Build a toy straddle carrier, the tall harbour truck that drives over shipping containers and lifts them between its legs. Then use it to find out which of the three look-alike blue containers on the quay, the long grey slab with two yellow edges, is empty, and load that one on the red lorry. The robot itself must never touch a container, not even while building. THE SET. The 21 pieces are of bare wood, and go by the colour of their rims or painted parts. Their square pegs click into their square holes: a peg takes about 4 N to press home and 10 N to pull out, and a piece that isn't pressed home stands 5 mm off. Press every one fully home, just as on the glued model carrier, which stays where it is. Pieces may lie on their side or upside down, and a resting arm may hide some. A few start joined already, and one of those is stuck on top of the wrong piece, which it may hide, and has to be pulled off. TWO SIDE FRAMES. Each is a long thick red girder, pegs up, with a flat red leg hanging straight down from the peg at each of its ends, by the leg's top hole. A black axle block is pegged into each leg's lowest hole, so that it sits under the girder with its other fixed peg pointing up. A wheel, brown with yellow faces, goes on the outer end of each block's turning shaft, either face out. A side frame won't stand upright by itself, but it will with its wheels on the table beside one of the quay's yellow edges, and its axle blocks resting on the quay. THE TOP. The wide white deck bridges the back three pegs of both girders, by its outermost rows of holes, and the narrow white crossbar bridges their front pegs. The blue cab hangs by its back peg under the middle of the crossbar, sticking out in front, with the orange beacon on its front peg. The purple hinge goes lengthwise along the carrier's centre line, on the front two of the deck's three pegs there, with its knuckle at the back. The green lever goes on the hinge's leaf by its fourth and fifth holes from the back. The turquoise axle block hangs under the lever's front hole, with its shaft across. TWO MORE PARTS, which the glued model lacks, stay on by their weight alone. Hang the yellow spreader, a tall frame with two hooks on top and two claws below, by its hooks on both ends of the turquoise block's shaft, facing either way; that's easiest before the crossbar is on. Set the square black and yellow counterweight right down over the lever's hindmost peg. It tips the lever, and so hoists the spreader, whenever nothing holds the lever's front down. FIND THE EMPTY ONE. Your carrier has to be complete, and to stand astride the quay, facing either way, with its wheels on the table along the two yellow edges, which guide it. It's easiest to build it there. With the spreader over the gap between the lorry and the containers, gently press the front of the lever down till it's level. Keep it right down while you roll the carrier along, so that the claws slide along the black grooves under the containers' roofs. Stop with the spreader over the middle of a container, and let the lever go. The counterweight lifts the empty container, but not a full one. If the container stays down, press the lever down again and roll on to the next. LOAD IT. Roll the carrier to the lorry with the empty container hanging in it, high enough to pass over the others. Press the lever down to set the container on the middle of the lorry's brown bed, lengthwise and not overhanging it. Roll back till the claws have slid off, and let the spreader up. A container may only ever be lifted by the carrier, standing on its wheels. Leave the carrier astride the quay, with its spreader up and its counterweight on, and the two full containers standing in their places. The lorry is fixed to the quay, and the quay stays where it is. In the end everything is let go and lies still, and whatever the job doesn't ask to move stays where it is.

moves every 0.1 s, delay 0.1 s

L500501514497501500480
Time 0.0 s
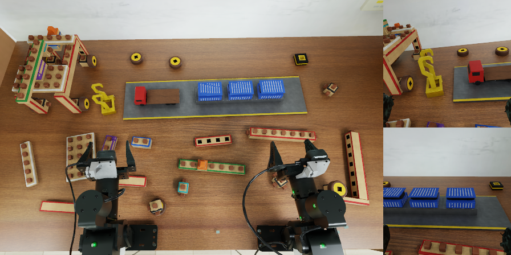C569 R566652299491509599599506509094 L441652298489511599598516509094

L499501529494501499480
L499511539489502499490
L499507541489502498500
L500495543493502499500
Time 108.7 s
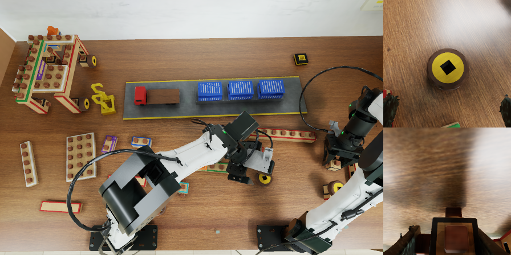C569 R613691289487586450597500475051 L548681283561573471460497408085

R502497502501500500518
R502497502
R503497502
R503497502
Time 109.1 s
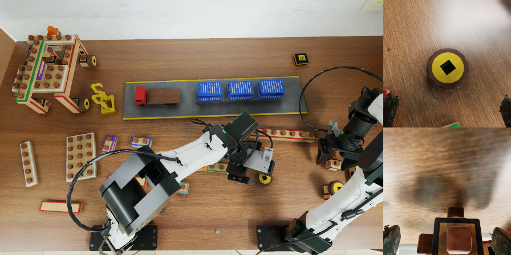C569 R612691289486586450597501475076 L548681283561573471460497408085

R506485513502500498500 L486495500496495502468
R509473523503500497500 L472491499493491504468
R512468527506507493500 L457484498489486506485
R511470523508514491500 L453473499489483505500
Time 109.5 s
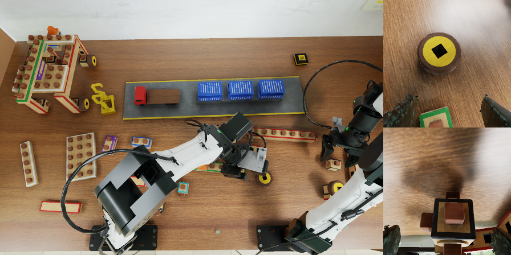C569 R614684292487586451597501475076 L541682282559575470465490407054

R505480512507521491500 L447471498487479505500
R503485506507526491500 L443473497486476505500
R504486504507529491500 L443479495485474506500
R503487503507530491500 L446482494486474507500
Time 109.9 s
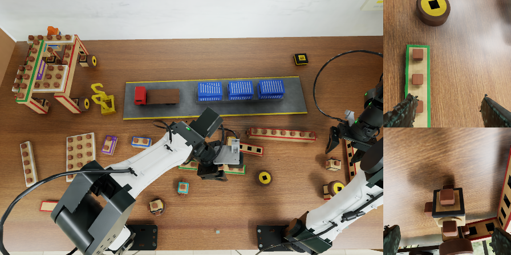C569 R615679294484589457591496458076 L521675281558577473489475404054

R502490502506531491489 L448487492486474507500
R502492501506531491489 L448491493487473508500
R502492501506532492494 L446494493488471509500
R502492501505532493500 L445497493488469510500
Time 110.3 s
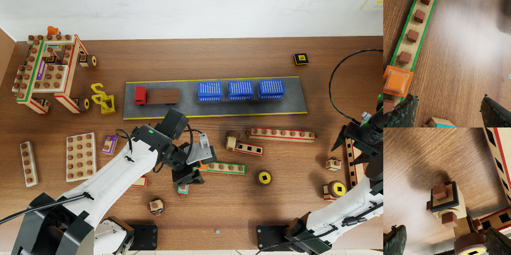C569 R616677294479593468573493432066 L500671278558579479523459412054

R502492501505532493500 L444499493488467511500
R502493501505532494500 L443501494488465512500
R502493500505532494500 L444503494488463512500
R502492500505533495500 L445504494488462511500
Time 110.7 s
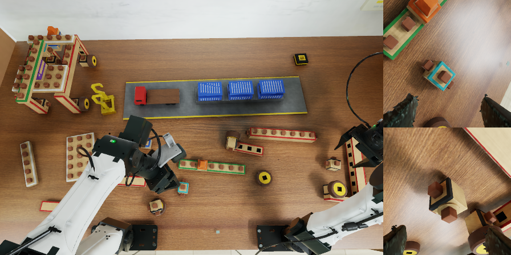C569 R617676293476594477552492415066 L483670275555582487554453430054

R502492501505533495500 L448505493488461510500
R502493501505533496500 L451505493488462509500
R502494501505533497500 L453504493487462507500
R502494500505534497500 L454504493487462506500
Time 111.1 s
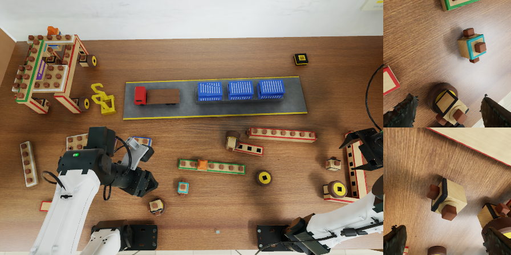C569 R617674292475596488524495403066 L466670272550586499581452468054

R502495501504532498500 L455504495487462505500
R501495501504531499500 L457502497488463505500
R500500502504528499500 L460502496488466504500
R499503501503526500500 L462502495488469503500
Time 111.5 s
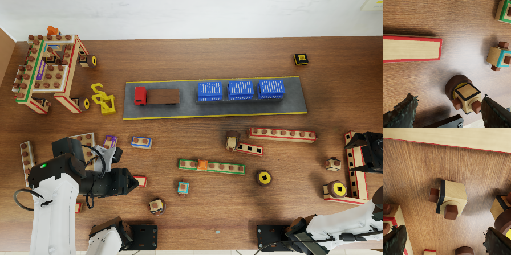C569 R618674291475597501491499400066 L450671271545589508587454516054

R496512502501518501500 L464501496489472502500
R494521504500511501500 L464500497490474502500
R494516503500507501500 L463499498491475502500
R495509502499504501500 L462499497490475501500
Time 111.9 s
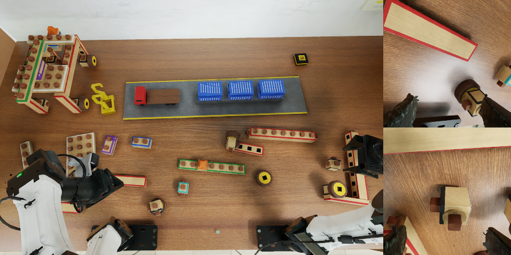C569 R617679291474597505478499403066 L440673269543590512577457547054

R498504503500503500500 L458499496489474500500
R500503504 L454499495488473500500
R499503503 L444501492485471498500
R499503503 L436502489483469497500
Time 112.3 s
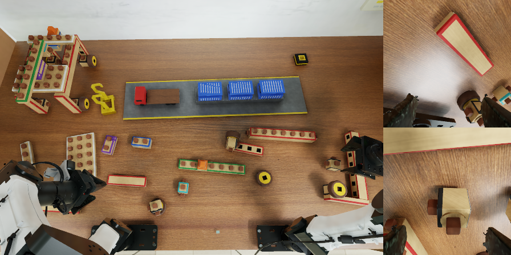C569 R617679291474596506476499403066 L426673267542590513558462573054

R499502502 L428504487480470496500
R499501502 L425504485479471495500
R499501502 L427505485479475496500
L432506484480479496500
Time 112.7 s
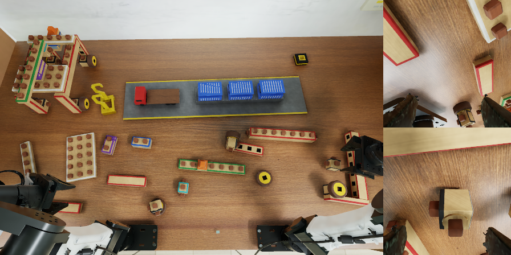C569 R617680291475597506475499403066 L406674264546588510532473591054

L440507486481483496500
L444508486483485496500
L452511487484488497500
L457513488485489498500
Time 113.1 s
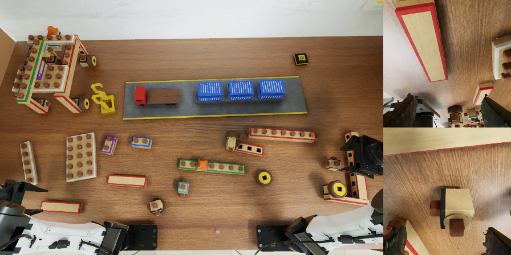C569 R617680292475597506475499403066 L387676261551586504513487598054

L478517491489493499500
L495520494492496501500
L502514496495498501500
L504508496496499500500
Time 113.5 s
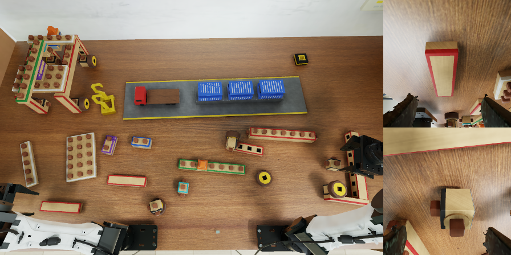C569 R617680292475597506475499403066 L381682259553585501506496600054

L500503497497500501500
L499502498497500501500
L499501498497500501500
L499501498497500501500
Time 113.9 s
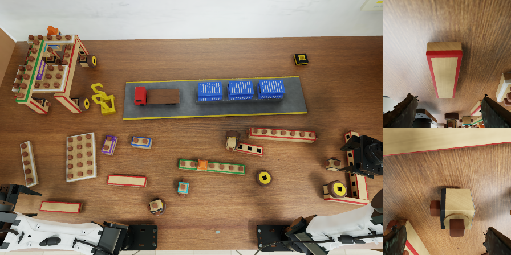C569 R617680292475597506475499403066 L381682258553585500505496600054

L499501499
hold
hold
hold
